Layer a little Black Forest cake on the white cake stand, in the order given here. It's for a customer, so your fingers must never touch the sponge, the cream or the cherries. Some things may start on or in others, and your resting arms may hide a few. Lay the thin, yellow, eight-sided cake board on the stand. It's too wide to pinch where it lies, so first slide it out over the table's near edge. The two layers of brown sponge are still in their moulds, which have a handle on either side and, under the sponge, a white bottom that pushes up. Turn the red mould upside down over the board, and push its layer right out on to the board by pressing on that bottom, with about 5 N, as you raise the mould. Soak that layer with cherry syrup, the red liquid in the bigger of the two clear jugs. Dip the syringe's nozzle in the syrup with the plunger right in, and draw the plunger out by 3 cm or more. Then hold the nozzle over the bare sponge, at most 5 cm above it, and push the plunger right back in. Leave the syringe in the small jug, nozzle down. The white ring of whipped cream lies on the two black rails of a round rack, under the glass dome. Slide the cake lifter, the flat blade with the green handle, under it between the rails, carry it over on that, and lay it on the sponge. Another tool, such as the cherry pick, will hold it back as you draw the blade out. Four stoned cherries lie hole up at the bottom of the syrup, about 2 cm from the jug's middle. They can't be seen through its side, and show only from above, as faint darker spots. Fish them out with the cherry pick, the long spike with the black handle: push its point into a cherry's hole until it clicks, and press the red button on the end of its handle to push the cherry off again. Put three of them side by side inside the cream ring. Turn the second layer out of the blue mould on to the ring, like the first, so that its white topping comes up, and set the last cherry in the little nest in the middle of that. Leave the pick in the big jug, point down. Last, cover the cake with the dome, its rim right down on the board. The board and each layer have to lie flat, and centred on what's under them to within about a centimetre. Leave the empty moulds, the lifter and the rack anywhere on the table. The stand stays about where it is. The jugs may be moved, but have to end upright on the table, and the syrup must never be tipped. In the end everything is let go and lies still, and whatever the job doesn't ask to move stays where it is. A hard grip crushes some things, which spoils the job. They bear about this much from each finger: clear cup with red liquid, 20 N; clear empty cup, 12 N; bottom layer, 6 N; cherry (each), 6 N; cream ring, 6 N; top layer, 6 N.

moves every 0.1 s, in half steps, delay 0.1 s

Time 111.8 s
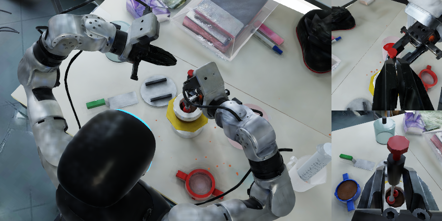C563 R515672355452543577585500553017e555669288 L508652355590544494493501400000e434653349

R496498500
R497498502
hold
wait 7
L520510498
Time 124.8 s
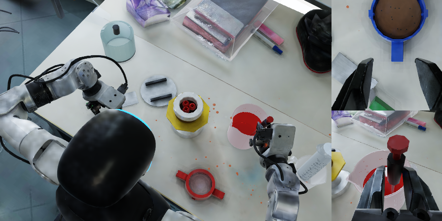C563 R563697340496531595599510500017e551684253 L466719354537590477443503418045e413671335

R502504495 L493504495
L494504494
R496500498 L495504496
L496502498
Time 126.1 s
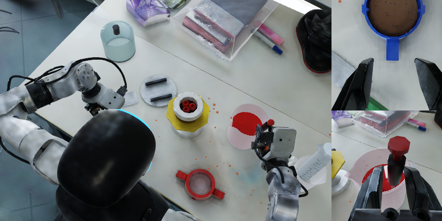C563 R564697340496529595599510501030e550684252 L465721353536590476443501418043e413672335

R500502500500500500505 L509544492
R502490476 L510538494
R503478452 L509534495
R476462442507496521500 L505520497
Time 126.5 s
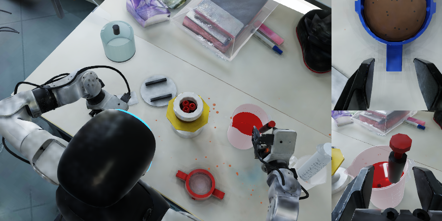C563 R564698337496531595600510501043e550684250 L467728352535590476443500418042e414676335

R448452449516490544500 L503510498
R424458463519478563500 L503502498
R412470474520470572500 L504502500
R408482472516462576500 L503502498500502500460
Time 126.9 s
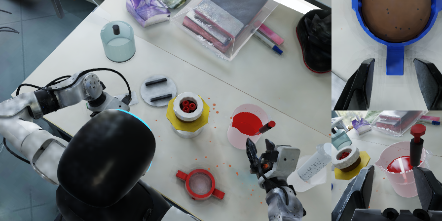C563 R556693328482522596594534509043e546682242 L467729352535591476443500418042e415677335

R409490464511456576500 L503502498500502500460
R414496466506452575500 L502502499500500500473
R417498471506450575500 L502500499499500498483
R431496500500446569500 L502500499499500498483
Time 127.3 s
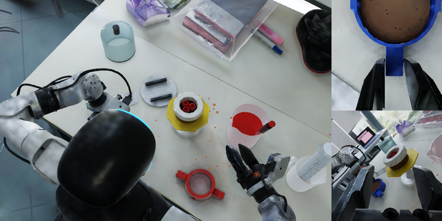C563 R540691323453501588566567534043e545685242 L467729352535591476443500418018e415677335

R441496522494444563500 L502500499499500498483
R458504528488454548500 L502472499
R471512521485466538500 L502446499
R484510509489482522500 L525418500516516484490
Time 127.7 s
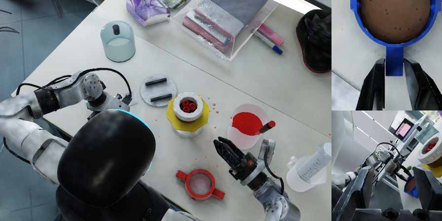C563 R531689327431483571530582549043e549688253 L467728352535591477443501418018e415676335

R492508502493492513500 L547408501532534471490
R495506498496496505500 L565416498545548461490
R497502499 L571424496551552455490
L567440488552550450490
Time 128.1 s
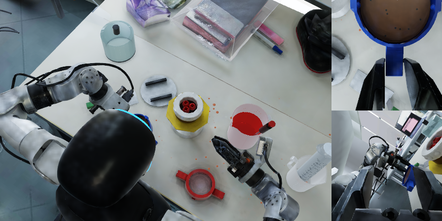C563 R530690327429481568522585547043e550688257 L475714352546588486431525432018e413671335

L559448483555546446490
L558454472554544442490
Re495510503 L558456465554542437490
Re495510503 L557454470555538434490
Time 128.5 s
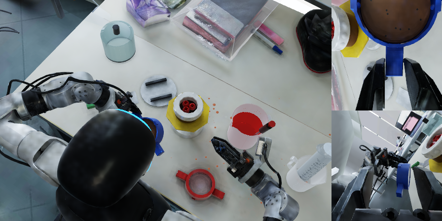C563 R530690327428481567521586547043e550688257 L485707349570571495432564463018e411673331

L556450477555536434490
L558444497555530434490
L559444510554526437490
L561438523552524438490
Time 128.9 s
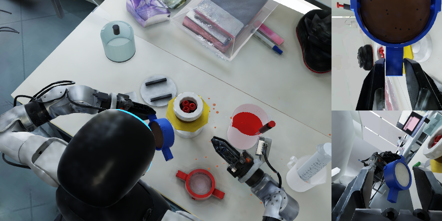C563 R530690327428481567521586547043e549689257 L498695347594533498467594505018e414684329

L561438530552522438490
L558440534549520440490e581552534
L555446533546518444490e587540536
L541462527536514459490
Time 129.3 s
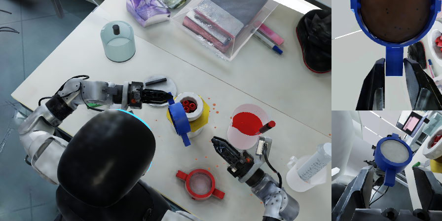C563 R530690327428481567521586547043e549689257 L509682352599495490509593537018e425693334

L527472524527508471490
L513486511514506485490
L507492501505504493490
L502496496
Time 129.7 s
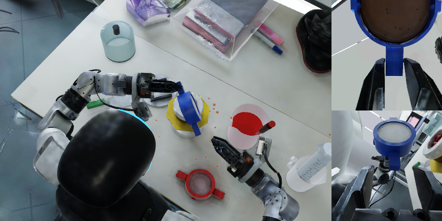C563 R530690327428481567521586547043e549690257 L513680356598485486520586547018e433695337

L502492495
L502492495
L502492495
L502490495
L501490497
L501492497
hold
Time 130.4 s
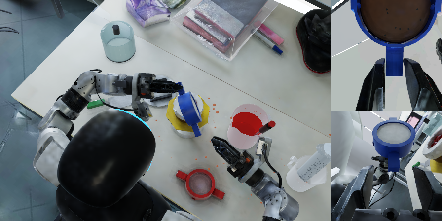C563 R530690327428481567521586547043e549690257 L513679355598484485521586547018e433695338

hold
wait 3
R479498512
R460494523
R450486526
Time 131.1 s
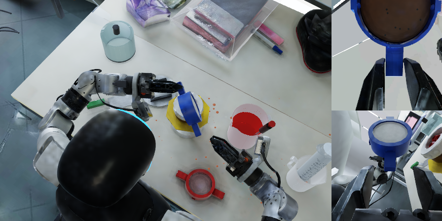C563 R527690329429482568522586546043e548691258 L513679355598484485521586547018e433695338

R456486523
R460488523501500502500
R463490521
R475490512e486520512
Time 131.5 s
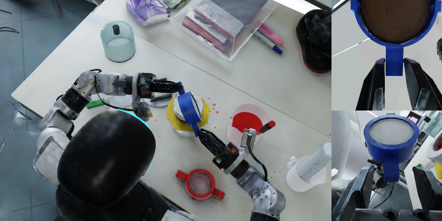C563 R521690333429482568522586545043e546694259 L513679355598484485521586547018e433695338

R487492505e491514508
R496494500502498499460
R497498499501498497460
R497498499502498499470
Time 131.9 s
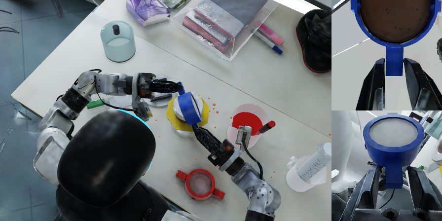C563 R519689334429481568521586546018e545696261 L513679355598484485521586547018e433695338

R496498500502500499483
R497498499501500497483
R497498499502500499483
L500502500501500502523
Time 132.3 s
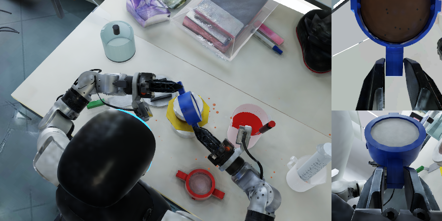C563 R519688334429481568521586547018e545696261 L513679355598483485522586547018e433695338

L500502500501500502523
L500502500501500502518
hold
hold
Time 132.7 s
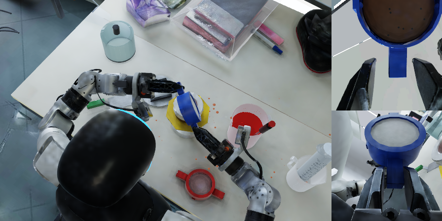C563 R519689334429482568522586546018e545696261 L513679355597483485522586547039e433695338

hold
hold
L477504504
L454508508
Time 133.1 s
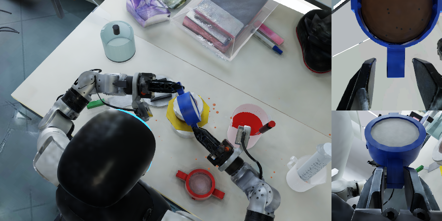C563 R519689334429481568522586547018e545696261 L513679355598484485521586547039e432694337

R500496504503502485490 L443510509
R500494509507504468490 L449508508
R503492514513510442490 L461486492498500504500
R506490519518512426490 L467462475493502508500
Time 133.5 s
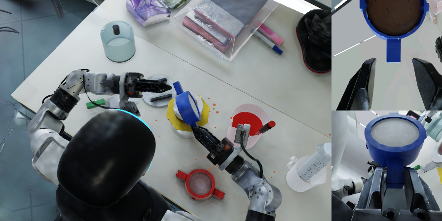C563 R519688335428490568535580549018e547694261 L504680356598485485520586547039e425691336

R511492528520514417490 L468426447488504511494
R515494535520516417490 L464402433485506513494
R523504549517518417490 L474390450469500522489
R531510558517520417490 L489386476456494532492
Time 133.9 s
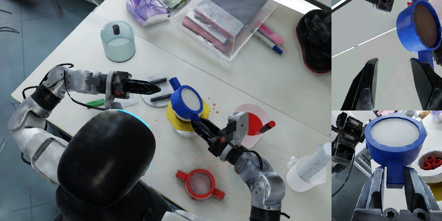C563 R519686339432512572566553553018e550690263 L499669348599494484512590543032e418683335

R527532551511518418490 L521418537440482536490
R519550538506520421490 L545454583432474538494
R511548519504516438490 L556496620427464541492
R508538509503512452490 L560530631424462548495
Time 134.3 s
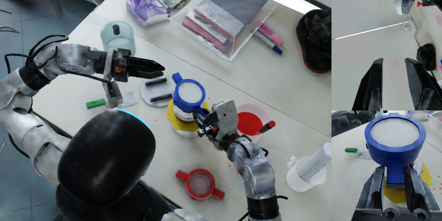C563 R521693346451537579586511549018e553687268 L505651354599513492488598514020e421664342

R508520507503508473490 L556554615421460552493
R510510506501506486490 L551558598424458552495
R514500508502506492490 L536562564426458551494
R514498508503506494490 L529562539426458549500
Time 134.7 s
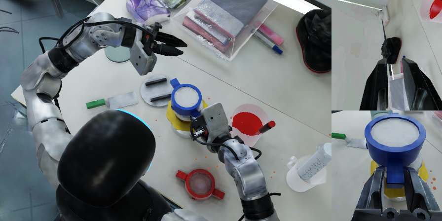C563 R520696346455542579588503548018e553687269 L515658369591541500461586468012e435661350

R514496508503506494490 L519570505427458546500
R514496508504506495490 L514570485428456543500
R510496506 L510576465430456542500
R507496505 L507574452431458541500
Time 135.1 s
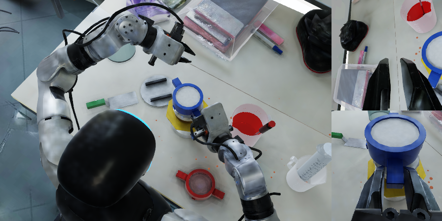C563 R521696346457542580588501547018e553687269 L519669367579561497454557432010e443659353

R505496504 L506572450434460542495
R504498502 L506566453438460540495
L504550466451468530493
L500536479464474522500
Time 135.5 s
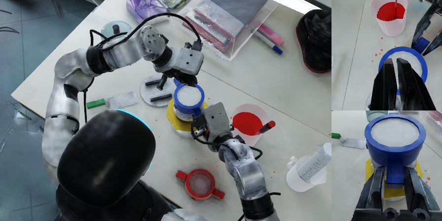C563 R522695347458541581589500546018e553687269 L521681356563576485461514409001e452658353

L500512496483484510500
L501502502493490504500
L502494508502494499500
L504492507
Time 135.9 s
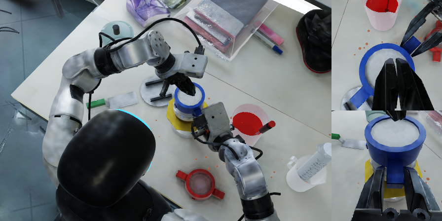C563 R522695347459541581589500546018e553687269 L520685354558579480468500405000e455659353

L504492507
L504492507
L504494507
L503496505
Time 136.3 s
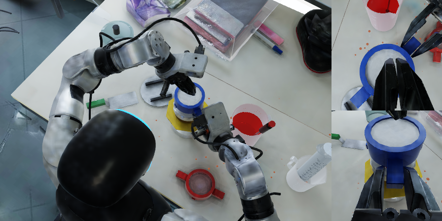C563 R522695347459541581589500546018e553687269 L520685354559579481469500405000e456659353

L501498506
L500500504
hold
hold
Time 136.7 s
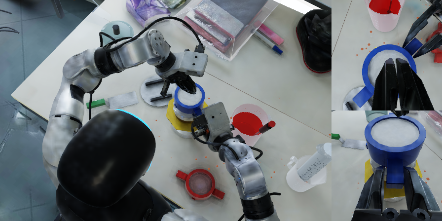C563 R522695347459541581589500546018e553687269 L520684355559579482470501405000e456659353

hold
R500512500 L500518500
R500524500 L500534500
R498528501 L501546497
R496526500 L501548497
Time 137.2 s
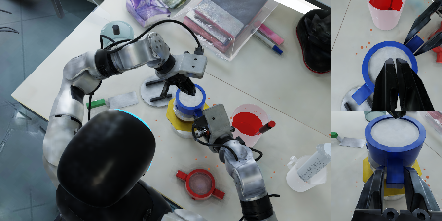C563 R523698347459541581589500545018e552687268 L520688355559579482470501404000e455661353

R496516500 L502536499
R496508500 L502524499
R494502501 L501518497
R493500499 L500520496
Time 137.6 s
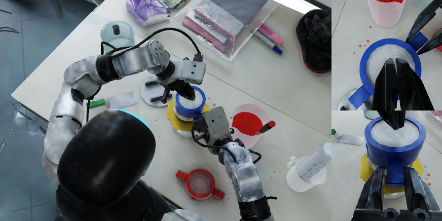C563 R523700347460541582590499545018e551689267 L520694355559579483470501404000e454666353

R493500499 L500518496
R495500498 L501516497
R495500498 L501512497
R496498500 L501510497
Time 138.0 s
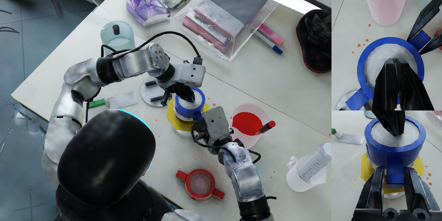C563 R523700347459542581589500545018e551689267 L521696355560578483470502405000e454667353

R496490500 L498508497
R496484500 L498508497
R497478499 L498508497
R497474499 L498510497
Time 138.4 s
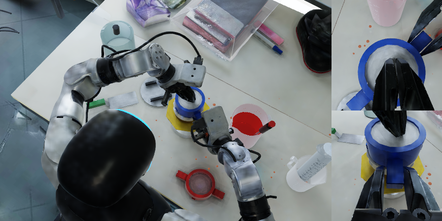C563 R523700347460543581589500545018e552688268 L521696355560578483470502405000e454667353

R498470501 L496510498
R498464504505498502490 L496508500
R499468503 L497504499
R501476502
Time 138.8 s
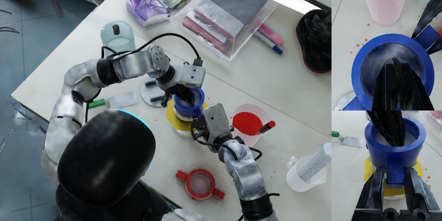C563 R522697347459542581589500546018e552687269 L521697355559579482470501405000e454668353

R502478503
R502480503
R500482504507500501490 L491476505
R501482506507500501490 L485452506
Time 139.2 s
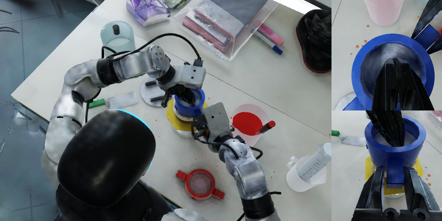C563 R522696346459544580589501545018e553686269 L521697355559578482469501405000e453667353

R503476505 L472436504497510490500
R503478501 L468432495494522478500
R509482479503502498490 L461450488494540457500
R515488462506504494490 L457470474494556444500
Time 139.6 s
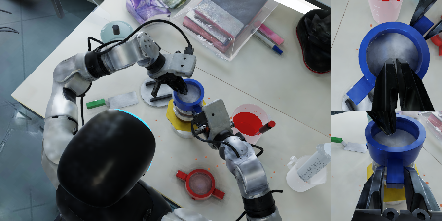C563 R522691346458541581589499546018e553685266 L514688357564573476463502407000e445665352

R528490427518504487490 L443450456494550441500
R534480405530504483490 L435416447495538446500
R551490400533504481490 L439384433494522457500
R568500409530502481490 L443376431494510469500
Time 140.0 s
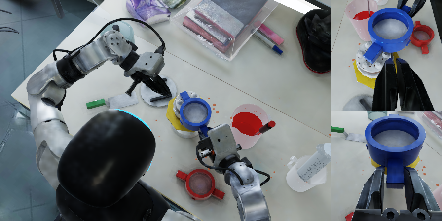C563 R526694332462538584590495543018e549685251 L503682352574554460448509415000e432669349

R592514432524504482490 L458370459489484481500e447440471
R607538442512504484490 L473372488483464487500
R602564445499504494490 L500392532480444493500
R596584439490506503490 L519416563476436498500
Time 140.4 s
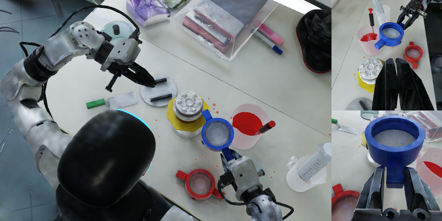C563 R541697320466528589590483540018e538687236 L497661348584545469461511409000e424660345

R578602435481506511490 L523448565479444503500
R564610434474506515490 L516476553481458506500
R546606439474504515490 L507496528487478505500
R536596445476502514490 L503500510491492500500
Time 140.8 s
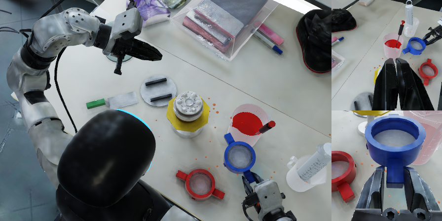C563 R554712310467535588592491538018e536690237 L500651358590543493491504401000e428653347

R520576461483502510490
R508562473486502508490 L502498496
R500550484491500505490 L502496496
R499544489495500503490 L502496496
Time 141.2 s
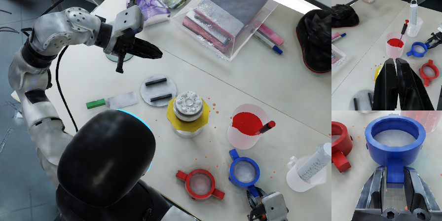C563 R558724305466540585593498538018e537693240 L500651359589544495494502400000e429653347

R497532490 L502494496e495492496
R496520489 L501496497e495492496
R497510490
R496506493
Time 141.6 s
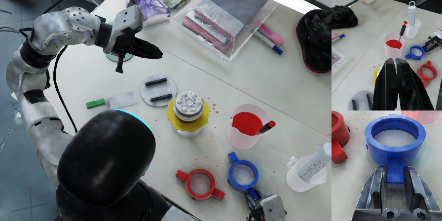C563 R558728305466540585593498538018e537695242 L501651358590543494493501400000e428652347

R497506495
R497506495
R499506494
R499504494
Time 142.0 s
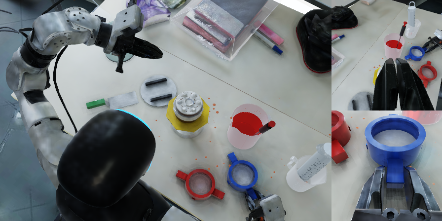C563 R558728305466540585592499538018e537695242 L501651358590543494493501400000e428652347

R500502496
hold
hold
hold
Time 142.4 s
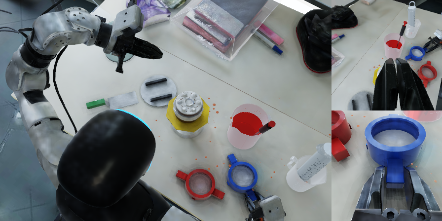C563 R558729304466541584592500538018e536694242 L501651358590543494493501400000e428652347

R500500500500500500523
R500500500500500500523
R500500500500500500518
hold
hold
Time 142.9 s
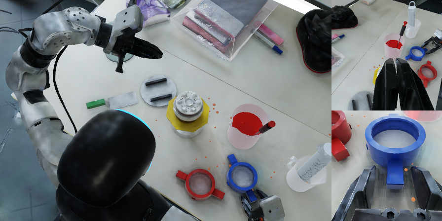C563 R558729304465541584592500538039e536694241 L501651358590543494493501400000e428652347

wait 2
R506482485
R512464473
R519432489504508502500
R521410513508516507500
